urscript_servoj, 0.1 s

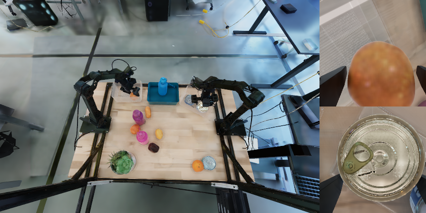R joints -48 95 56 -60 0 -139, 177 -308 57, -12 -12 -99, -1 99 -12, 80. L joints 59 108 64 -45 23 -3, 249 235 48, -16 -37 -92, -42 -81 40, 79. Camera -256 21 933, 42 1 -91, 2 -100 0
servoj([-0.8358, 1.6631, 0.9699, -1.0471, 0.0063, -2.4183]) # right
rq_move(1) # right
servoj([1.0381, 1.8886, 1.1208, -0.7790, 0.4040, -0.0534]) # left
rq_move(4) # left

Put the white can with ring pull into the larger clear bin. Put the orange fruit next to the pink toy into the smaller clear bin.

servoj([-0.7710, 1.5978, 1.0603, -1.1669, 0.0064, -2.3351]) # right
rq_move(0) # right
servoj([1.0271, 1.7999, 1.1833, -0.9116, 0.4011, 0.0128]) # left
rq_move(1) # left
